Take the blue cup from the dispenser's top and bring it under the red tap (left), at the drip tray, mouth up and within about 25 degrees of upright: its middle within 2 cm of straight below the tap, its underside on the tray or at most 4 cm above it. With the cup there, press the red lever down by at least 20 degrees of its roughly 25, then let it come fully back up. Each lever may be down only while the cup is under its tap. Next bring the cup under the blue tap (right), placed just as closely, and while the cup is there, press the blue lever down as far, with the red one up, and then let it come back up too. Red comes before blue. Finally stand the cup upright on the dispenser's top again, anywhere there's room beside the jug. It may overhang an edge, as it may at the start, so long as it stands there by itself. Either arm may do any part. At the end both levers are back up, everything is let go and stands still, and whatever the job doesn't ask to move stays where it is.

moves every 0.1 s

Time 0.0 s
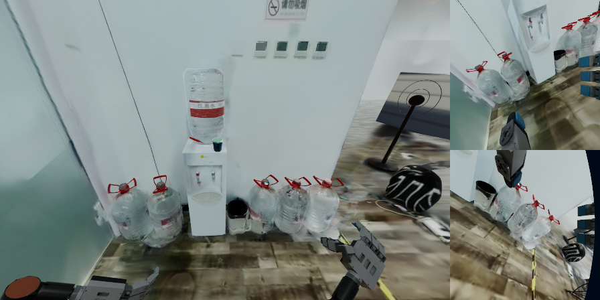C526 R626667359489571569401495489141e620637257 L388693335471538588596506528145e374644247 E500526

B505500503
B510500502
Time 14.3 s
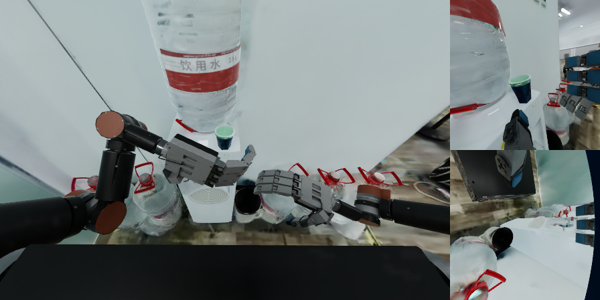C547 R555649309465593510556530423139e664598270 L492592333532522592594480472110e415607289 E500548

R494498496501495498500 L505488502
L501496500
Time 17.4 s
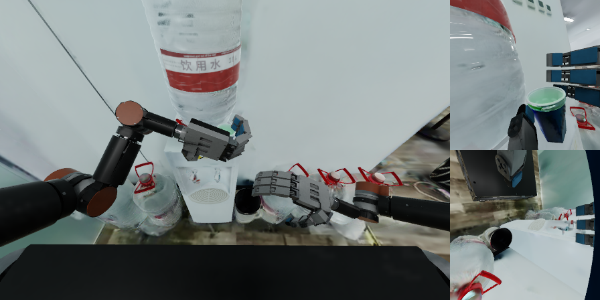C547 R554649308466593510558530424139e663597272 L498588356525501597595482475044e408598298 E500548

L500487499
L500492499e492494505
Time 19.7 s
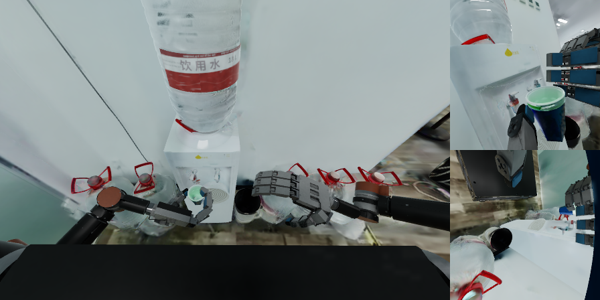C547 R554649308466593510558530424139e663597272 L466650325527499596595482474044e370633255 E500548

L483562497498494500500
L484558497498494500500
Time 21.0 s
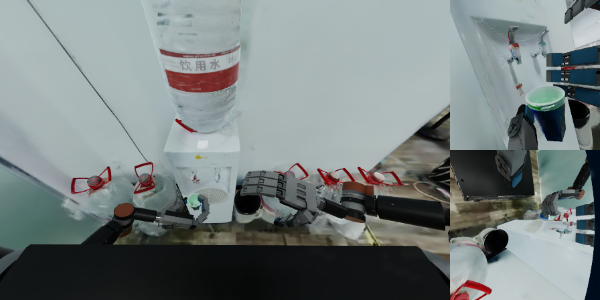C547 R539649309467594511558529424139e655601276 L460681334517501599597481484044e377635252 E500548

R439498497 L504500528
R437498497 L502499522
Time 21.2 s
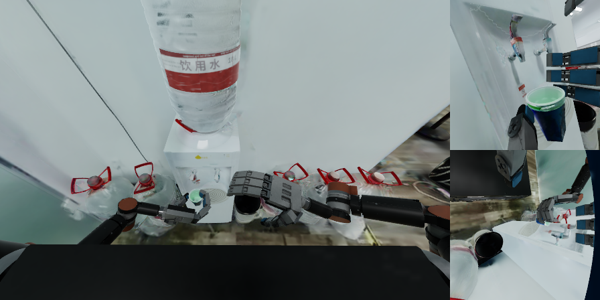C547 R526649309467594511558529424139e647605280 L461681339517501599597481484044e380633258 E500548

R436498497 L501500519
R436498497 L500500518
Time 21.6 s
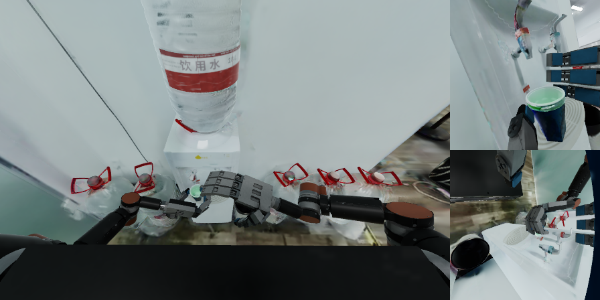C547 R501649309466594510558529424139e626611285 L461681345517501599597481484044e382632263 E500548

R458502501
R464504502
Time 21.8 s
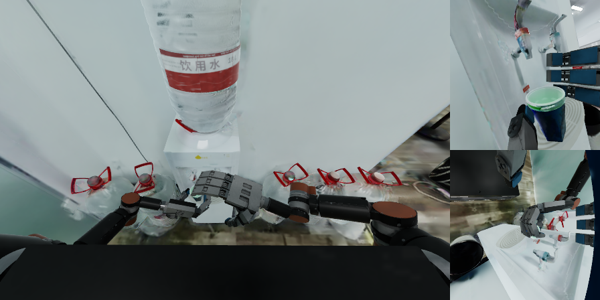C547 R493650310466594510558530424139e618612286 L461681345517501599597481484044e382632263 E500548

R469505502
R471505502
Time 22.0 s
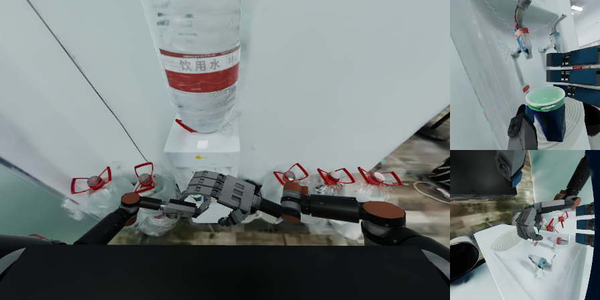C547 R487651311466594510558529424139e611613286 L461681345517501599597481484044e382632263 E500548

R483502501
R495500500
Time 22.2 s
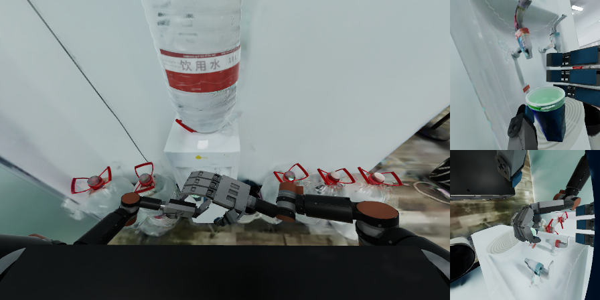C547 R484651311466593510558530424139e608613286 L461681345517501599597481484044e382632263 E500548

hold
hold
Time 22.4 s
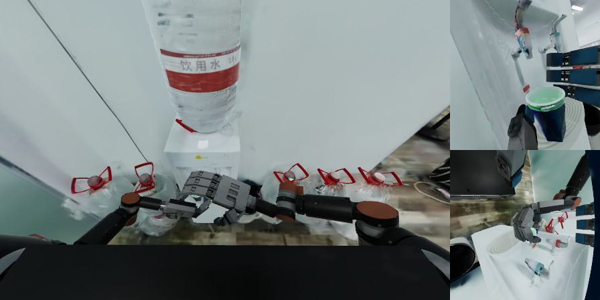C547 R484652311466594510558529424139e608613286 L461681345517501599597481484044e382632263 E500548

hold
R499506500
R497512500
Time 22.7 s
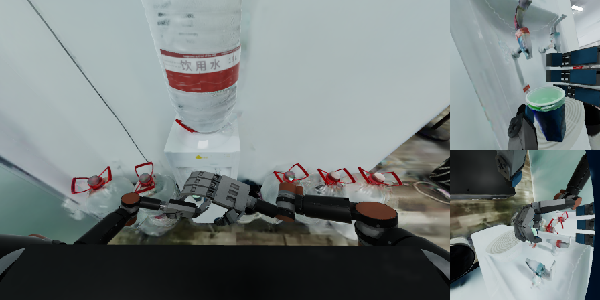C547 R484653311466593510558530424139e607613286 L461681345517501599597481484044e382632263 E500548

R498513498
R499511497
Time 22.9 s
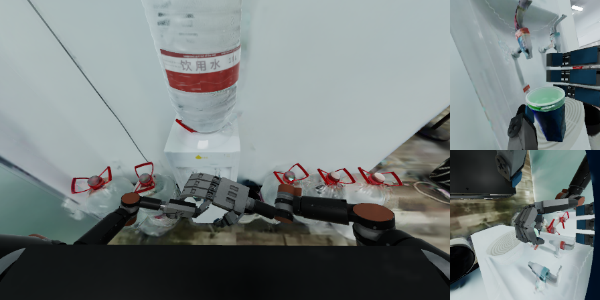C547 R483656311466593510558530424139e605614285 L461681345517501599597481484044e382632263 E500548

R501510497
R503509497
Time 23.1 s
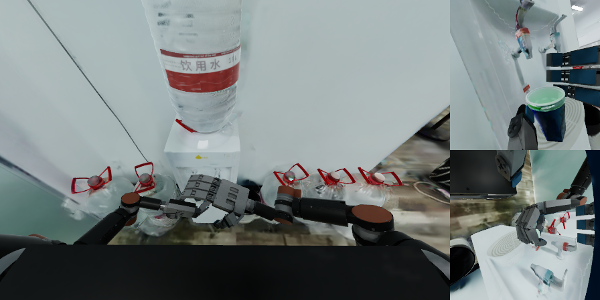C547 R483658310466593510558530424140e605615284 L461681345517501599597481484044e382632263 E500548

R503508498
R503507499
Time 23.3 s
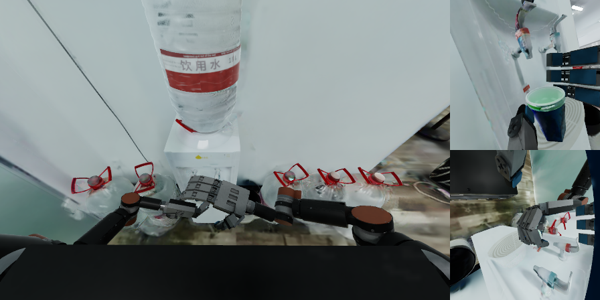C547 R484659309466593510559530425141e605615283 L461681345517501599597481484044e382632263 E500548

R504506499
R504505499
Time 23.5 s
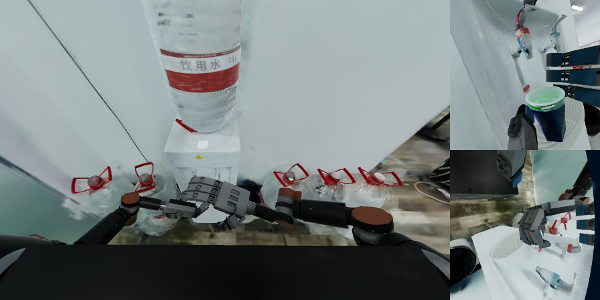C547 R485660309466593510559530425141e605616283 L461681345517501599597481484044e382632263 E500548

R503505500
R503505500
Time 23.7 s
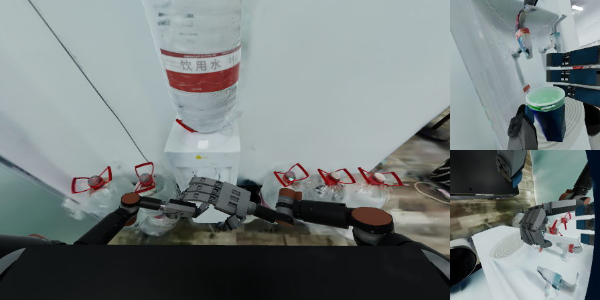C547 R485661309465593510558530425141e605616283 L461681345517501599597481484044e382632263 E500548

R502503500
R501502500500499500505
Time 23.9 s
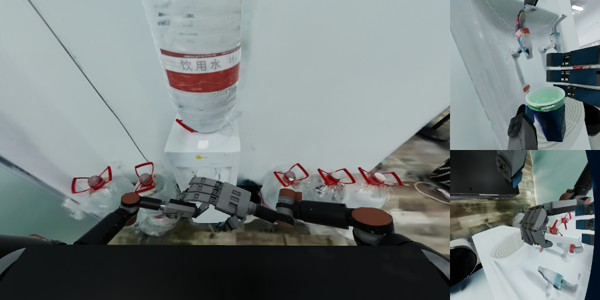C547 R486661309465593510559530425141e605616283 L461681345517501599597481484044e382632263 E500548

R501501500500499500505
hold
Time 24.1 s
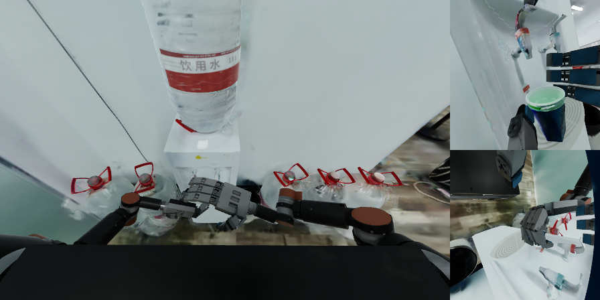C547 R486662309465593510559530425142e605616283 L461681345517501599597481484044e382632263 E500548

hold
hold
R499489501
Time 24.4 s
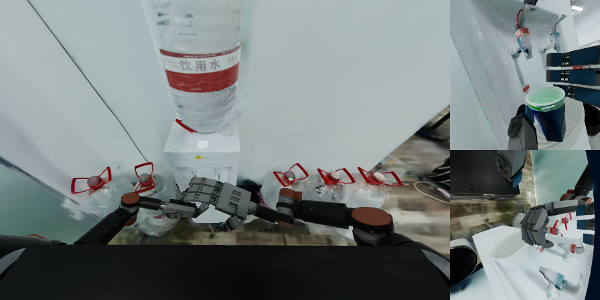C547 R486661309466593510559530425142e605615283 L461681345517501599597481484044e382632263 E500548

R498478502
R502475503
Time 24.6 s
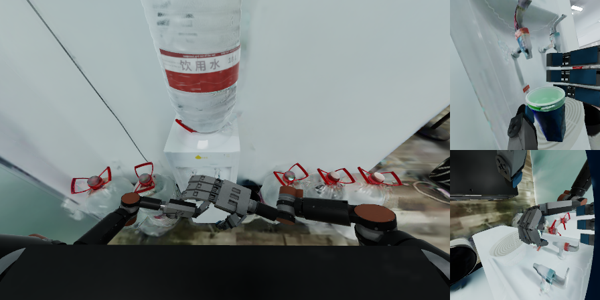C547 R485656309466593510559529425142e608614285 L461681345517501599597481484044e382632263 E500548

R507476503
R523487503
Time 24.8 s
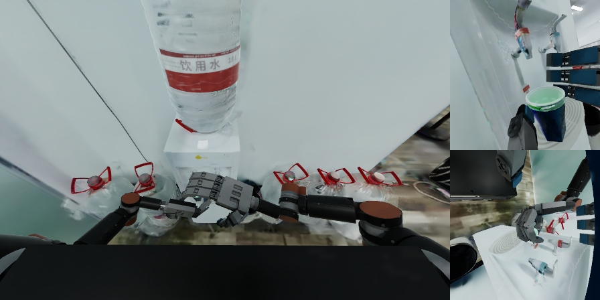C547 R488652310466593510559530425142e612612286 L461681345517501599597481484044e382632263 E500548

R537497503
R542502504 L512500497
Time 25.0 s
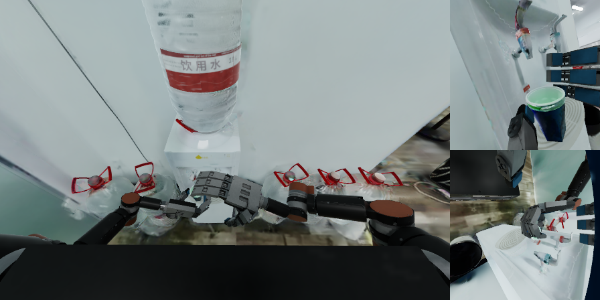C547 R497652310466593510559530425142e620611286 L462681344517501599597482484044e383632263 E500548

R542503504 L524500495
R535503504 L533500495
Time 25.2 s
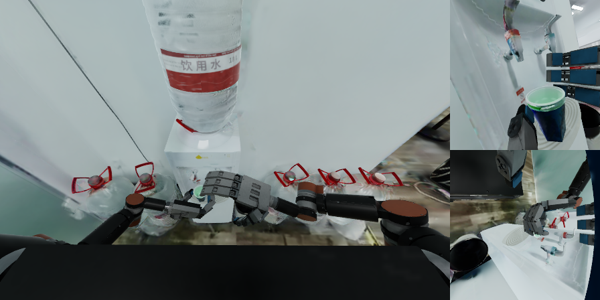C547 R505652311466593510559530425142e627610286 L467681343516501599597482484044e386632262 E500548

R528502503 L538500496
R516501501 L540499500
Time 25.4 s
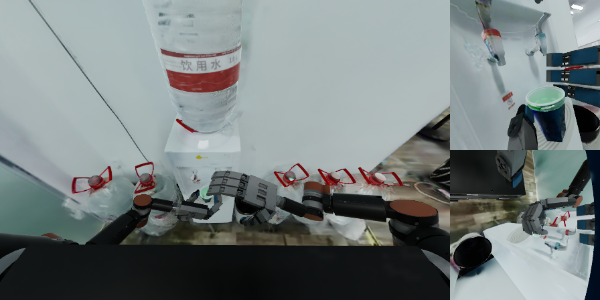C547 R510652311466593510559530425142e631609285 L476681343516501599597482484044e391631263 E500548

R504501501 L538498504
L532498506
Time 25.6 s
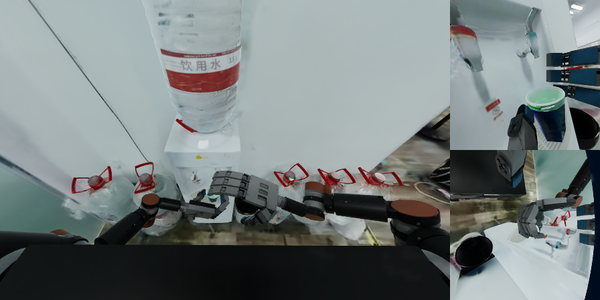C547 R511653311466593510559530425142e632609285 L483681343517501599597482484044e397630265 E500548

L527498506
L514498504
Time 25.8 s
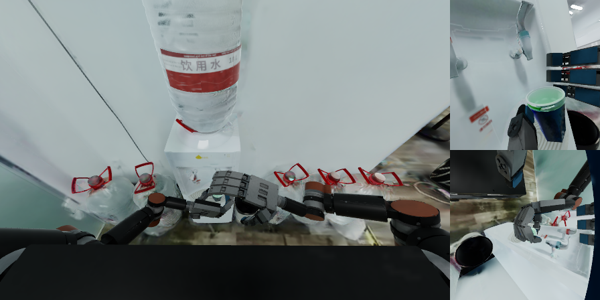C547 R511653311466593510559530425142e632609285 L488681344517501599597481484044e401628267 E500548

L504498501
hold
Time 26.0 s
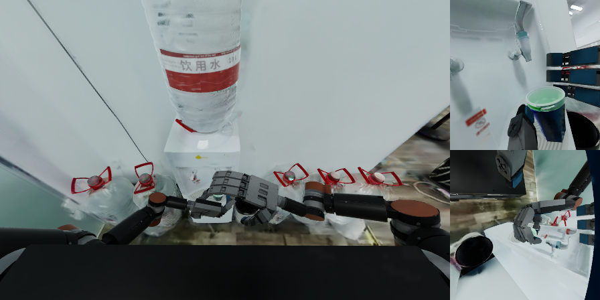C547 R511653311466593510559530425142e631609285 L488681345517501599597481484044e401628268 E500548

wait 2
R500506499
R500512499
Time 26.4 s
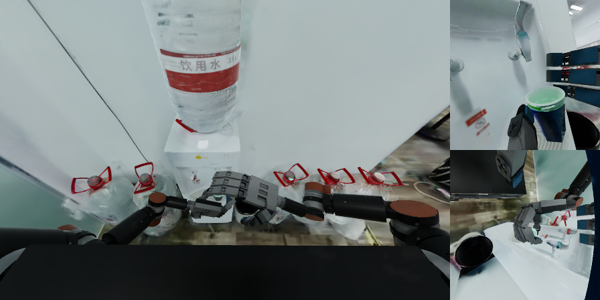C547 R511654311466593510559530425142e631610285 L488681345517501599597481484044e401628268 E500548

R500513498
R500511497
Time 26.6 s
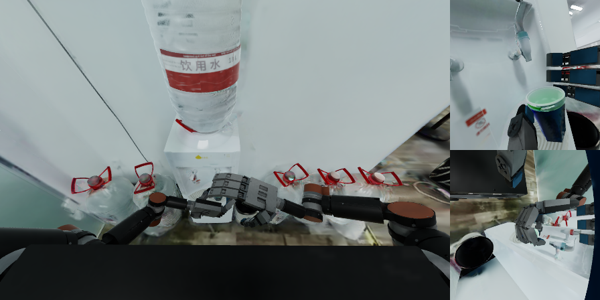C547 R511657311466593510559530425142e630611285 L488681345517501599597481484044e401628268 E500548

R501509497
R503508498
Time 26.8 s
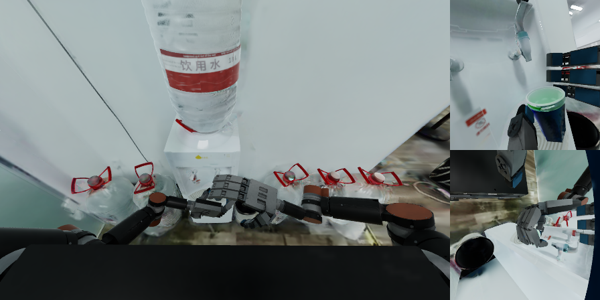C547 R511659310466593510559530425142e629612284 L488681345517501599597481484044e401628268 E500548

R504507498
R503506499
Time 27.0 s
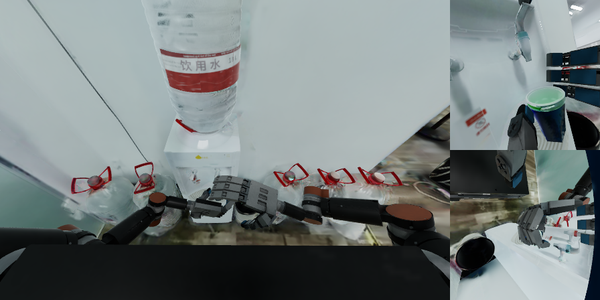C547 R512660310465593510559530425142e629612283 L488681345517501599597481484044e401628268 E500548

R503505499
R504505499
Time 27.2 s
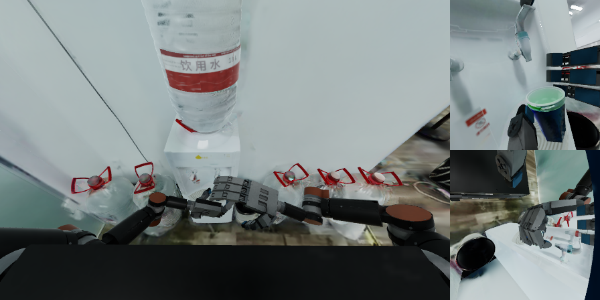C547 R512661310465593510559530425142e629612283 L488681345517501599597481484044e401628268 E500548

R503505499
R503505500
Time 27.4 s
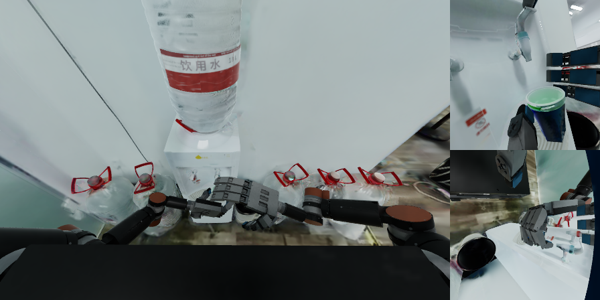C547 R513662309465593510559530425142e629613283 L488681345517501599597481484044e401628268 E500548

R502503500
hold
